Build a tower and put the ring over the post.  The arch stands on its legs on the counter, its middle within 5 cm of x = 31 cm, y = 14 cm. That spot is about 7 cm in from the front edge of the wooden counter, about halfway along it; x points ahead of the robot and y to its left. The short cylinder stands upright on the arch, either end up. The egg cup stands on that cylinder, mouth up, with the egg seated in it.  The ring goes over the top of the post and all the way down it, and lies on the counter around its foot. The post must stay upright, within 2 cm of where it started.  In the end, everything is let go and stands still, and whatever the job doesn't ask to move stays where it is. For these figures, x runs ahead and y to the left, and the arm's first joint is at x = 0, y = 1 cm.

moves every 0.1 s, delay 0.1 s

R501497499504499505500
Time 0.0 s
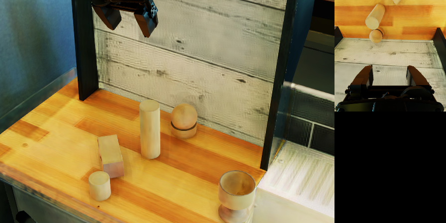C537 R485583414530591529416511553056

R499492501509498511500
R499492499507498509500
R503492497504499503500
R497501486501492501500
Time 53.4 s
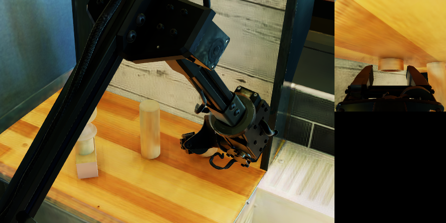C537 R510624404473560576406501466056

R500505500499500500494
R501503500499500500494
R500502500499500499488
R500501500499500499488
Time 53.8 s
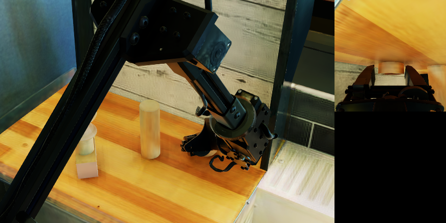C537 R510625404473560575406501466051

R500501499499501500488
R500501499499501500488
R500501499499500499488
R501500500499500499494
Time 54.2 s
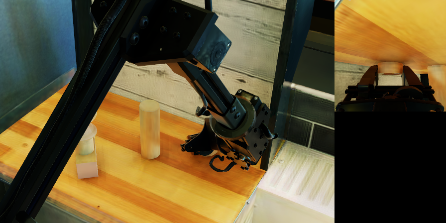C537 R510625404473560575406501466040

R500501500499500500494
R500500500500500500494
R500500500500500500504
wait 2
R500494500
R500487499500500499500
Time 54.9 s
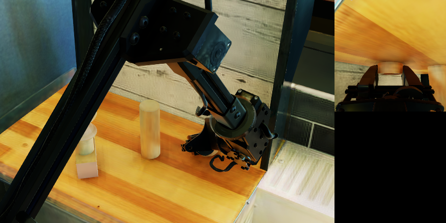C537 R510625404474560575406501466040

R497480501
R493474503500497499500
R492460504496500497500
R491448502492504496500
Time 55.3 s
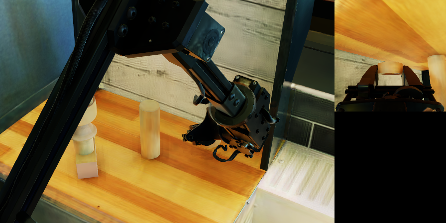C537 R511621404475562575405500468040

R483442503492504494500
R476444505493502494500
R467460503493501495500
R463472502494501496500
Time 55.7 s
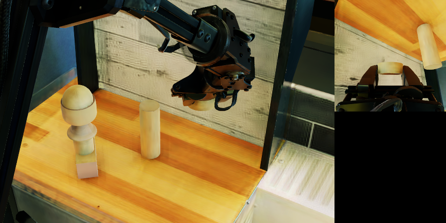C537 R507602403486575565402500480040

R459485501494500498500
R462491501495499498500
R467495500495498498500
R473496500496498499500
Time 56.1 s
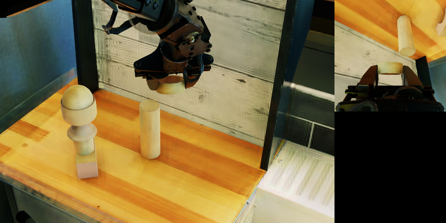C537 R496597403492581558401500485040

R481497500498498500500
R488500500
R492504499
R495506499
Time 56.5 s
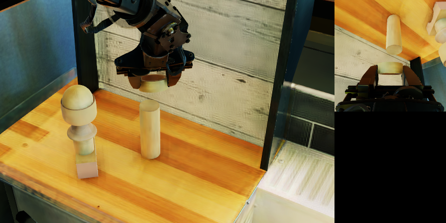C537 R491597403492583556401501485040

R497508498500499501500
R497508498
R499508498500500502500
R500508498
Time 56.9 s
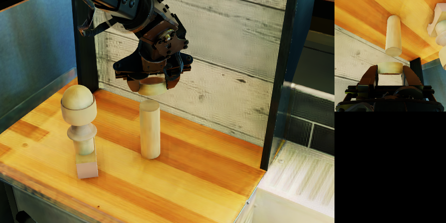C537 R491598403492582557401502484040

R500508497500500502500
R499506497
R498503498
R499502499
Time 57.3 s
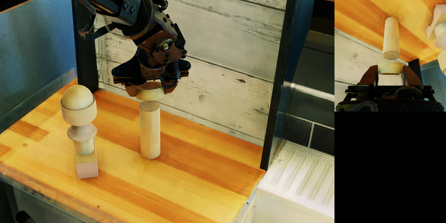C537 R490600403491581558401501483040

R499502499
R499502499
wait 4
R500502500
R500506499
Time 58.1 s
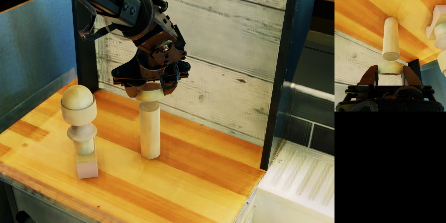C537 R490600403491581558401501483040

R500506499
R501504499
R501503499
R502499499
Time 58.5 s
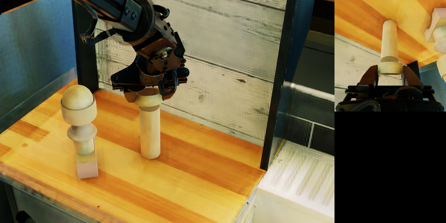C537 R489602403490581557402500482040

R502497498502501499500
R502500498501501499500
R502503498
R501505499499500500500
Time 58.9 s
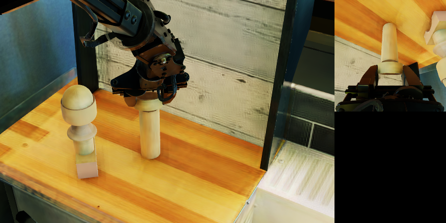C537 R489603402490581558401500483040

R501505499
R501506500
R502507499505500501500
R502507498510501501500
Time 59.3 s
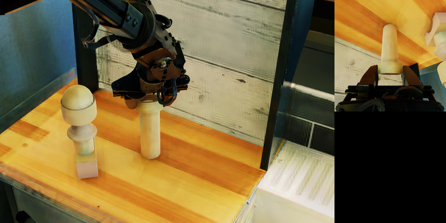C537 R489604402490581558402500483040

R503506496507502501500
R502506497508501502500
R500506498512500503500
R500506497507501504500
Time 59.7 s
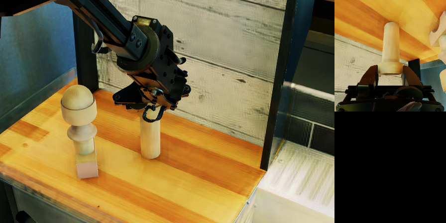C537 R490606402489570571402502482040

R501507497505501503500
R501505500508500503500
R500507499506500502500
R500509499
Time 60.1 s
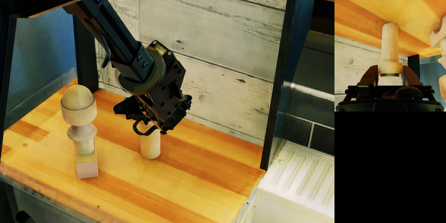C537 R490608401487562578402501483040

R499507500
R498507501
R497507502501499501500
R497507503
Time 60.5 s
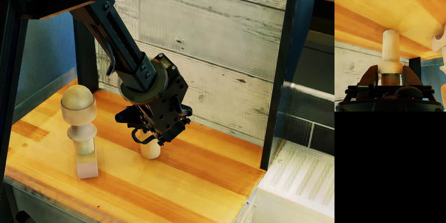C537 R490611401487561578401501484040

R497507503501498500500
R496507503
R497507502
R497507502
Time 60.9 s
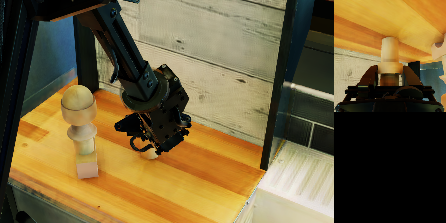C537 R490614401487561578401501483040

R497506502
R498507502
R498507503
R498506503
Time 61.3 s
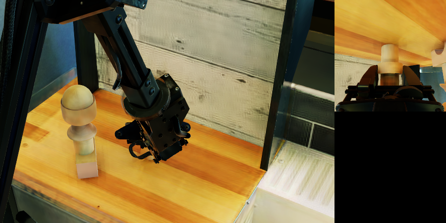C537 R489618400487561578401500483040

R498506503
R498504502
R498504503
R498505503
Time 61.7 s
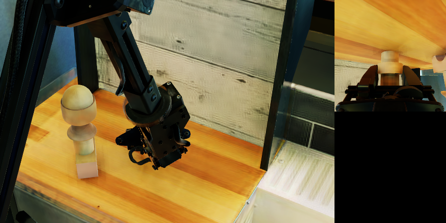C537 R489620400487562578401500483040

R498506503
R498506502
R499506503
R499506503
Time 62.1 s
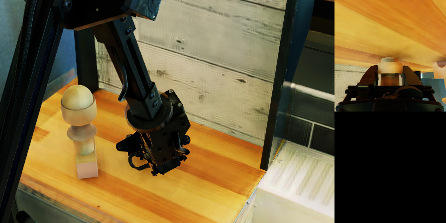C537 R490623400487561578401500483040

R499506503
R498503503
R498500503
R498500502
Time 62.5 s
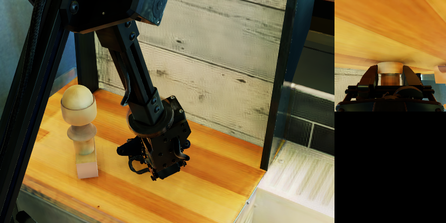C537 R490625401487561578401500483040

R499499502
R499499502
R499499502
R498500502
R498500502
R499500501
hold
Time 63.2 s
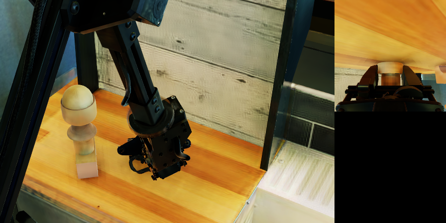C537 R490625401487561578401500483040

hold
R500500500500500500517
R499500500500500500517
R499500500500500500512
hold
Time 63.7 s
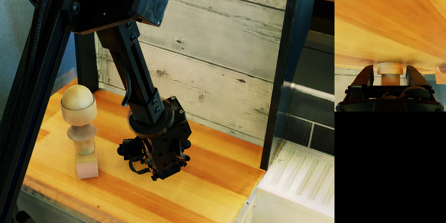C537 R490625401487561578401500483055

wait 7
R500494500
R499489499
R500483499
R499478500
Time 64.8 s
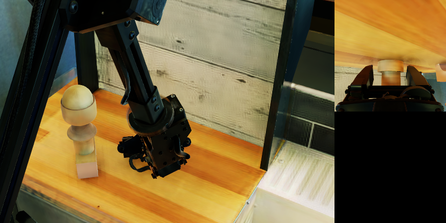C537 R490623401487560579401500484056

R501468501499499498500
R502458501497499497500
R504453502492500495500
R503453502488500494500
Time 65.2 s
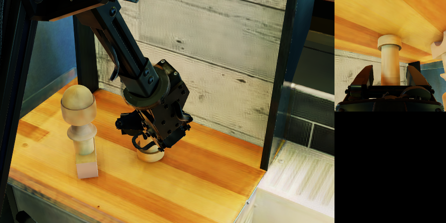C537 R489613400486565574401497484056

R501452504487499493500
R500452503487498493500
R500467503492498494500
R500481503498499496500
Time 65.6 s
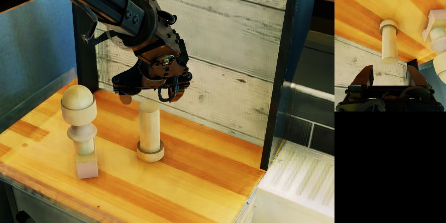C537 R490599400489580559401498484056

R499493501
R500498500
R501497500
R501497500
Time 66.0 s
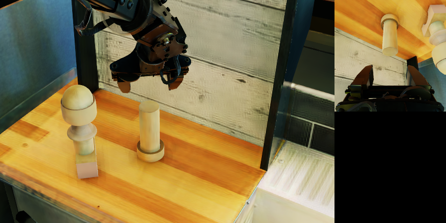C537 R490597401490581558401499484056

R501498499
R501498500
hold
hold
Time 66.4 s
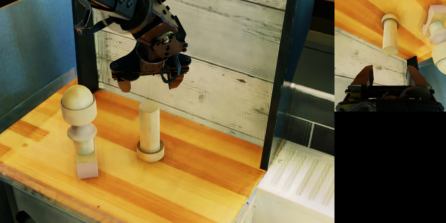C537 R490596401490581558401500484056

hold
hold
hold
hold
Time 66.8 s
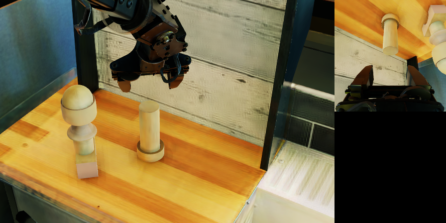C537 R490596401490581558401500483056

hold
hold
hold
hold
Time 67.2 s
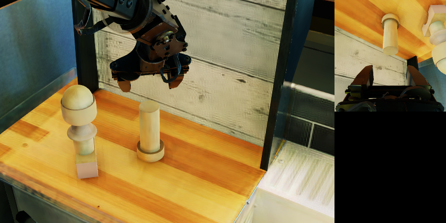C537 R490596401490581558401500483056

hold
hold
hold
hold
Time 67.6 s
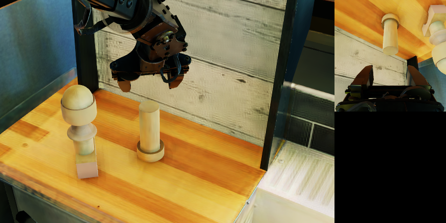C537 R490596401490581558401500483056

done
